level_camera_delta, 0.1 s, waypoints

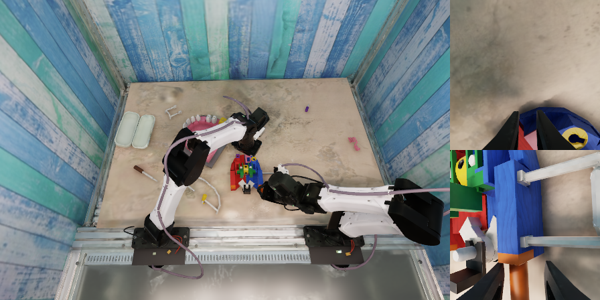R 126 892 340, -46 77 44, 85 53 -4, 32. L 76 889 512, 12 98 18, 85 -1 -53, 15. Camera 924, -2 86 50, 100 2 0

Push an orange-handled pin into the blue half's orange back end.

R495500494498497502501 L490450510503503493542
